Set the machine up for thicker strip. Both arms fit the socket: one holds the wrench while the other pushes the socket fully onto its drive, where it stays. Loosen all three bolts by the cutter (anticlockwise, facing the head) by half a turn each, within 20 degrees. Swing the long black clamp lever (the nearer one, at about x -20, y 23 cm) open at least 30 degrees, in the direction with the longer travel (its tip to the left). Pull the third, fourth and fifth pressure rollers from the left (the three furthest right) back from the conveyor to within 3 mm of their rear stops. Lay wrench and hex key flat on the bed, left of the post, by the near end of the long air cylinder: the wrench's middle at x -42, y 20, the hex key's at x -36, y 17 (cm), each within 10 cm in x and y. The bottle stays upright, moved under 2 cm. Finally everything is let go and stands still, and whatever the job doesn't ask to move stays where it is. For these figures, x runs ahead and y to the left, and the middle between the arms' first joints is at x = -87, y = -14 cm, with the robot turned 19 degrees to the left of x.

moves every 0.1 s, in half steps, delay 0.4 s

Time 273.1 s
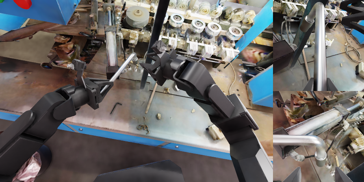C563 R517598329434544561556475579037e613619284 L491607309573531561568458440013e403601223

R489510513502498502500
R480520526504496502500
R477532534502498502500
R481534532
R488528521
R489526515
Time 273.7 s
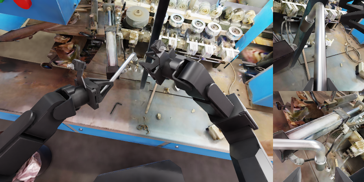C563 R515598330433542561555473579037e612619284 L491607309573531561568458440013e403601223

R489520513
R487520513
R493516507
R493512507
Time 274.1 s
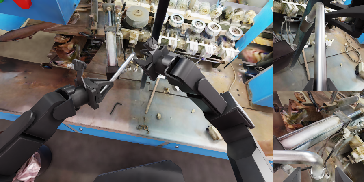C563 R511601335432540561555473579037e610620285 L491607309573531561568458440013e403601223

R493510507
R489512509
R489510509
R493508507
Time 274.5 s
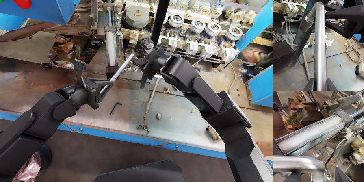C563 R509603337432541561555473579037e608620286 L491607309573531561568458440013e403601223

R498502504
hold
hold
hold
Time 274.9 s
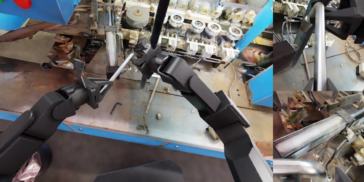C563 R507605339432541561555474579037e606620286 L490607310572531562569458441013e403601223

R500498500502498500462
R500498500502498500462
R502498502500500502476
R502498500500500502484
R500498500500500502484
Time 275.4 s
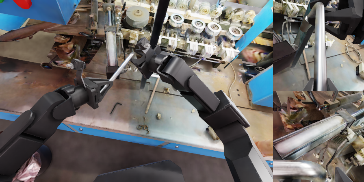C563 R507606339432541561555473579030e606620286 L490607310572531562569458441013e403601223

R500498500500500500484
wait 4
L500500498500502500523
L500500498500502500523
L500502500500502500520
R502494500
R502496500 L498504502
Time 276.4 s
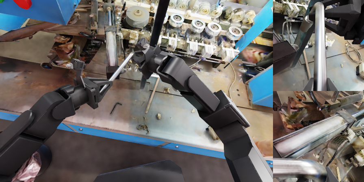C563 R507606339432541561555473579016e606620286 L490607310572531561568458441014e403601223

R502494500
R502496500
R502496502 L498502500498500502507
R502496500 L498500502498500502507
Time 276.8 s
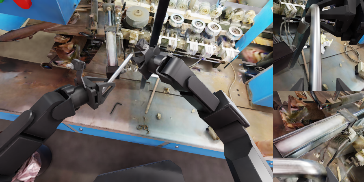C563 R507606339432542561554473579016e606620286 L491607309573530561567458439035e403601223

L496496502495504510500
L494494503490508517500
L489488507496504524500
L493496507502500526500
L502502504509498529500
L508502499513498529500
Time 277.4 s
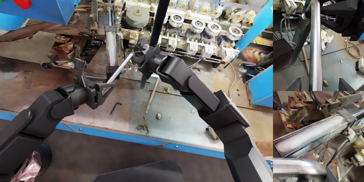C563 R507606339432541561554473579016e606620286 L490606309573536558568460439041e403600224

L517502491517498530500
L519502488519498530500
L521504486517498530500
L519506488517496530500e510498519
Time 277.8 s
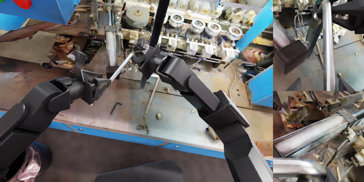C563 R507606339432541561554473579016e606620286 L486605311564547561576475440041e403594226

L521506488518498528500e510500521
L521506488518498526500
L517508487517496530500
L519502488517498530500
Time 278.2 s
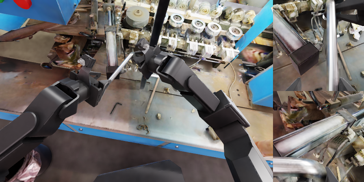C563 R507606339432541561554473579016e606620286 L485605312548550572583500444041e404591228

L521502488518500528500
L517504489518498526500
L517506491518498524500
L517506491516500522500
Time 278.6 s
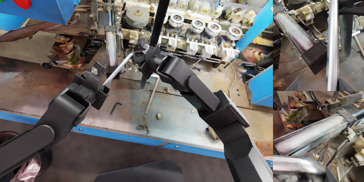C563 R507606339432541561554473579015e606620286 L485605312533547582584525451041e405590231

L517506491516502520500
L515504493516502518500e509512513
L513506493515502515500e507516511
L512508495517502514500
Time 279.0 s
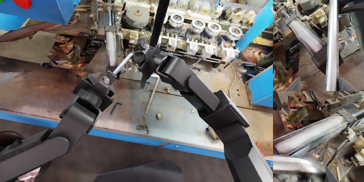C563 R507606339432541561554473579015e606620286 L485605312521540589579546460041e407588235

R498504500 L510514495515502515500
L509516495513502515500
L508514497507502509500
L508516497
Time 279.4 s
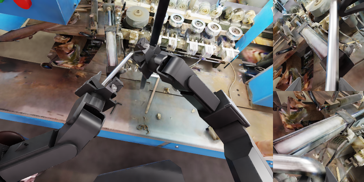C563 R507606339432541561555473579015e606620286 L486603312515529594573561469041e408589236

L508510497
L508506497
L508506497
L506506497
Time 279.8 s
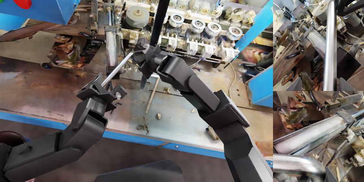C563 R507606339432541561555473579015e606620286 L486604312513522597567569475041e409590237

L504504498
hold
hold
hold
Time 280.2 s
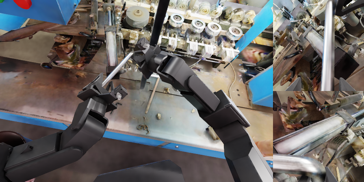C563 R507606339432541561555473579015e606620286 L486604312514523596567569474041e409590237

hold
L506500497494500503489
L511502493487502509489
L517496491489504507493
L509484495498502504470
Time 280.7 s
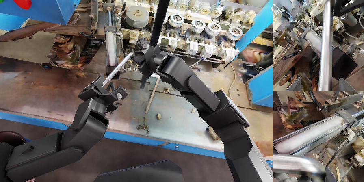C563 R507606339432541561554473579015e606620286 L487605312514523596567569474041e409590238

L506490497500502500470
L502496498500502500484
L504496496500502500487
L502496498500502498487
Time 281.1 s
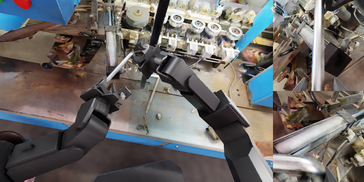C563 R507606339432541561554473579015e606620286 L488606311513530595564570469023e410589239

L504496498500502500487
L502496498
L502496498
L502496498
L502496498
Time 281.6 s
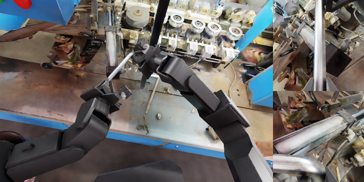C563 R507606339432541561554473579015e606620286 L488606311513530595564570469013e410589239

L502496498
L502496498
L502496498
L502496498
R500500500500500500520 L502496498
R500500498500500500520 L502496498
R502500496500500500524 L502498498
R505500494500498500509 L500496500
R520492482 L500496500
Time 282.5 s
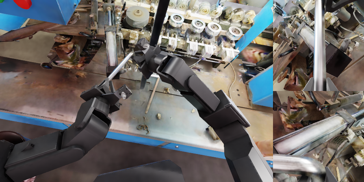C563 R507606339432541561555473579015e606620286 L488606311513530594564570469013e410588239

R529484468
R531480463
R527488468 L496498504
R521498472 L496498504
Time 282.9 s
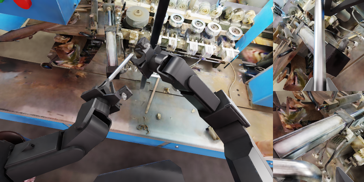C563 R508605339432541561555473579039e607620286 L488606310513531594564570468013e410588239

R518506478 L496496504
R516510479 L496496504
R514512483 L496496504
R514510483 L496496504
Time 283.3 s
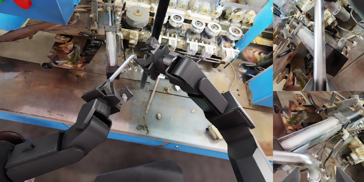C563 R512600335431539561555472579039e610619285 L489607310514531594563571467013e410588239

R514510483 L496496504
R516510483 L498496502
R511514487 L498496502
R507516491
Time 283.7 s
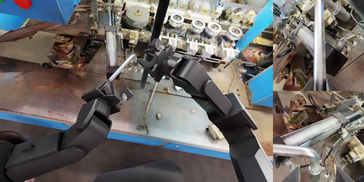C563 R514598333431539561555472579039e613619284 L489607310514531594563570467013e410588239

R505518492 L498496500
R505518492
R503512494
R500506498
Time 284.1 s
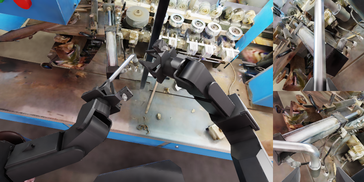C563 R516597331431539561555472579039e614619284 L489607310514531594563570467013e410588239

hold
hold
hold
R530506501491504507492
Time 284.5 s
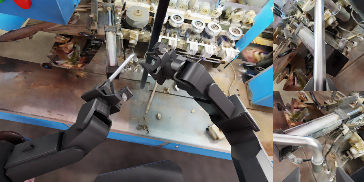C563 R517599330431540561554473579039e615620283 L489606310514531594563570468013e410588239

R558510501485506515492
R578512507485510515495
R576508507485510515492 L490474503492496503490
R570504502486508517492 L477450506483492509490
R570504504489508515495 L475422512491492511490
R574510507485510515492 L472424520491488509490
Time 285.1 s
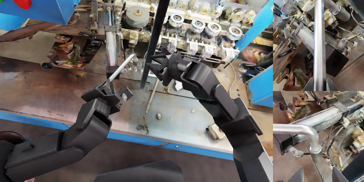C563 R523601330430541559557483580031e620622279 L489606310514531594563570468013e410587239

R574506507484510517492e538522455 L470446523487486509490
R572504504486510517495e534522457 L476452526489488507490
R572506508484510519494 L488456539491486505490
R573506513482510518494 L497464552491484505490
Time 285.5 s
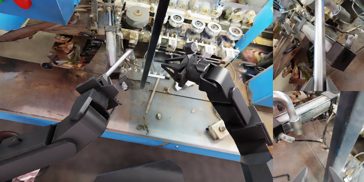C563 R537603331429540557562499578021e630626271 L486597310508542590561570462013e410579239

R561506517487510513500 L504480547494488503490
R549506531483512515500 L503490556498484502490
R542508542476512520500 L500500568496480502490e546470544
R536506541483510515500 L505504561498484504490e545466538
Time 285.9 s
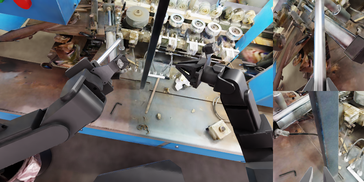C563 R550605331426538556565516574009e637629263 L481589315497549587561570463013e412570239

R524506546483510515492 L505504561498486504490
R515504556476510520492 L502510568498484502490
R509498553480508518500 L502514564498484502490
R496482564484510519500 L506516565497490506490
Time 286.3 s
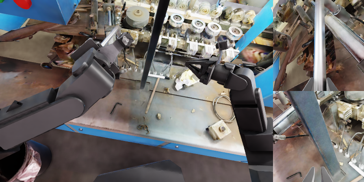C563 R559604334425536556566531568007e639630260 L481586325487551585565569468013e419566247

R489474575480510520500 L500516570499494506490e545484530
R486476563484506519500 L494516562500492504490e538480523
R484480565484508517500 L491512555497498508490
R481488573478510518500 L494508564499506508490
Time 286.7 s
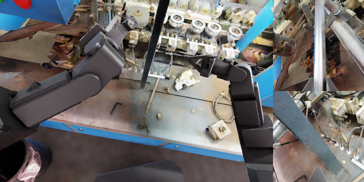C563 R562607342425536555566547559000e636631262 L482585336480551584567569473013e427563253

R476482566482506518500 L493512556497502506490
R472480564482504518500 L491516557497504508490
R475488572476508518500 L492520564497512510490
R476486566480506516500e442478543 L489520555497508508490
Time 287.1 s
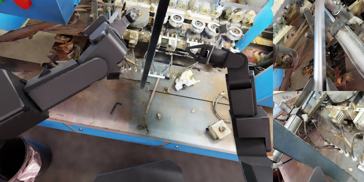C563 R560604353424534555563561548000e629630269 L482587347480550584564572473013e432560257

R463484559484504517500e438478543 L485520555497506506490
R460492565480508518500 L488522563497512508490
R467490559483508515500 L491522555497508508490
R459484555485506513500 L487522553497508508490e532512521
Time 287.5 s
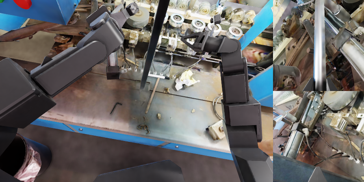C563 R556603364422532554556574537000e620627277 L482588358484549586559574468013e437560260

R453490556483506515500 L487524559497512508490e536512523
R447494549483504513500 L485522557497506506490
R440494545483504513500 L486520549499504506490
R440496547485504513500 L488522543499504508490
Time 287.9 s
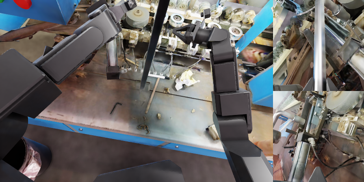C563 R548603374421531552550583526000e610623283 L482589368491549587552576462013e441560263

R436496542485504513500 L484528541497502508490
R438496539485502513500 L487532531497500506490
R447496533485502511500 L488532521498496504490
R457496532487504509500 L491532513498498504490
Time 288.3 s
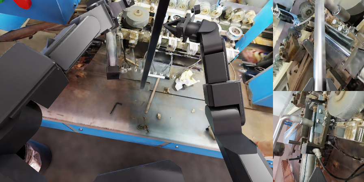C563 R539603382420530552544588516000e600617289 L481591377498549587547578458013e447561266

R464492525491502509500 L497528512
R468494519491502507500 L501524510497498506490
R477494514494502503500 L501522508499498506490
R481490506 L501524508
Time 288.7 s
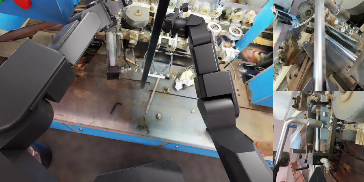C563 R529604389419529551538592507000e591611292 L480594382499549587546578457013e452562269

R488486503 L499528508
R490484503 L499530510
R490482503 L499528512
R490482503 L499528510
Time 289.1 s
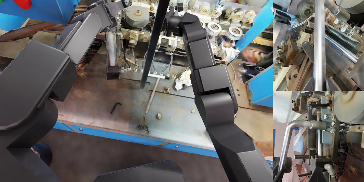C563 R525605392419529551535594502000e587606294 L480596384498549587545578457013e454563270

R490484501 L499526508
R496492500 L497520506
L500516504
L500512502
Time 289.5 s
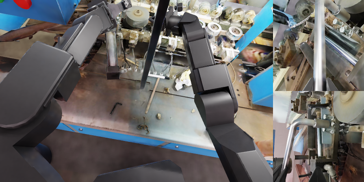C563 R525605392419529551535594502000e586605294 L480599385498549587545578457013e456564271

L502512502
L502512502
L502512500
L502512500
